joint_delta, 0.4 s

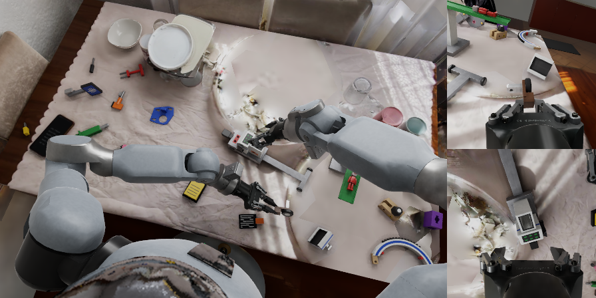R joints 38 73 -104 91 -79 22 13, 480 60 143, 6 50 -86, -94 33 12, 81. L joints 44 -46 38 -102 -42 18 23, 305 -97 50, 6 -86 -50, -95 -21 25, 20. Camera 100 -12 1011, 31 16 -94, 46 -89 0

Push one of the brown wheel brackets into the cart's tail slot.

R481514502491401481531501 L500500500500500500500480
